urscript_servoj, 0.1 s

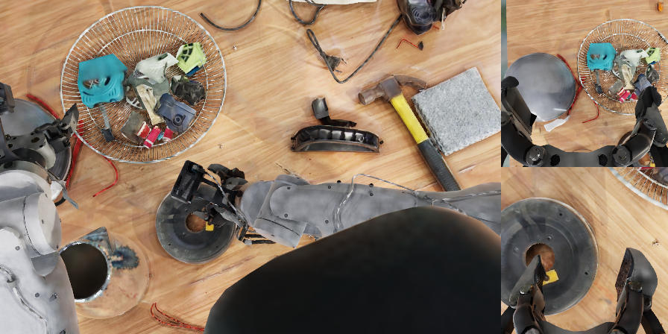R joints -54 -65 17 -88 -52 18 37, 390 30 49, 47 45 -76, 70 -72 0, 85. L joints 69 -77 -84 -105 72 1 -60, 559 236 282, 80 -13 -58, -14 -99 3, 120. Camera 180 26 1110, 21 -9 -97, -39 -92 0
servoj([-0.9465, -1.1360, 0.3029, -1.5309, -0.9056, 0.3101, 0.6376]) # right
rq_move(75) # right
servoj([1.2107, -1.3482, -1.4741, -1.8263, 1.2608, 0.0245, -1.0556]) # left
rq_move(0) # left

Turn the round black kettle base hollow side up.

servoj([-0.9508, -1.1553, 0.2976, -1.5055, -0.9119, 0.3129, 0.6285]) # right
rq_move(73) # right
